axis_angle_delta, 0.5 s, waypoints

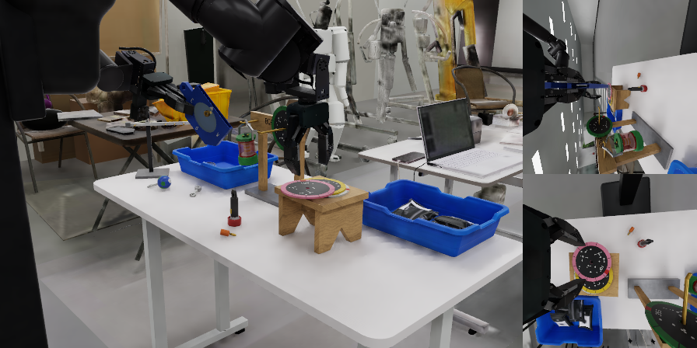R 426 -259 188, 11 2 -99, 99 -5 11, 82. L 329 70 303, 19 -92 -35, 98 19 4, 12. Camera -436 -1059 540, 64 71 -30, 75 -67 -1

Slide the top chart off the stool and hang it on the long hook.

right position: -6.7 -3.3 -1.8; rotation: 0.09 -0.98 0.17 33.4; gripper: 2.6
left position: 0.0 0.0 0.0; rotation: -0.83 0.15 -0.53 0.1; gripper: 0.0
